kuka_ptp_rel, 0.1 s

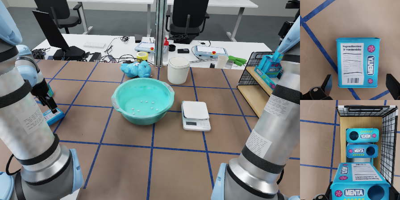R joints 60 -63 53 -81 -90 -38, 660 -595 357, 0 -1 -100, 14 -99 1, 80. L joints -55 -99 -123 -47 89 247, 452 522 64, 0 0 -100, 54 84 0, 87. Camera -111 -18 674, 74 5 -67, 7 -100 1

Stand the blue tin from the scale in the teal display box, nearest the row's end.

R: PTP_REL {A1 0.01, A2 -0.05, A3 0.44, A4 -0.33, A5 0.00, A6 0.01}
R: GRIP(39.9)
L: GRIP(88.0)
